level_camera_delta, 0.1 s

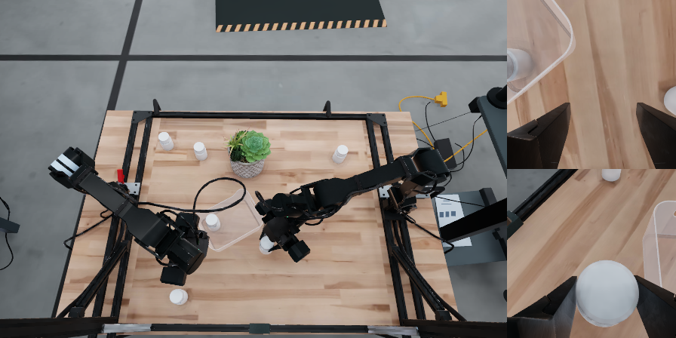R 46 891 181, -56 73 -40, -57 1 82, 37. L -175 912 158, 18 98 -2, -15 1 -99, 46. Camera 1046, 1 91 42, 100 -1 0

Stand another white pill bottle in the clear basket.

R488499508500496500489 L495501486500504502499
